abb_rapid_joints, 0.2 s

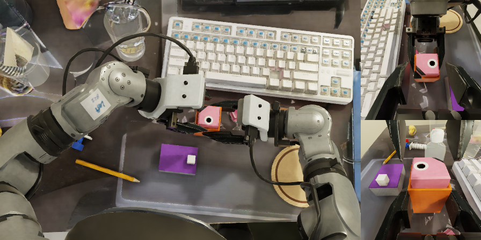R joints -42 -23 37 60 30 -35 75, 266 -32 38, -2 95 -30, 100 2 0, 42. L joints -47 43 -41 -8 -23 36 -50, 266 -16 90, 2 -79 -61, -100 -3 1, 51. Camera 100 0 729, 23 3 -97, 14 -99 0
T_ROB_R: MoveAbsJ [-42.0,-23.2,36.5,60.2,29.6,-34.6,75.5], vmax, fine, tool0;
T_ROB_R: g_MoveTo 42.3;
T_ROB_L: MoveAbsJ [-47.2,42.7,-41.4,-7.7,-23.4,35.8,-49.8], vmax, fine, tool0;
T_ROB_L: g_MoveTo 50.7;

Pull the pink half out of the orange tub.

T_ROB_R: g_MoveTo 0.0;
T_ROB_L: MoveAbsJ [-47.2,40.8,-42.7,-6.0,-22.3,35.2,-49.1], vmax, fine, tool0;
T_ROB_L: g_MoveTo 52.2;
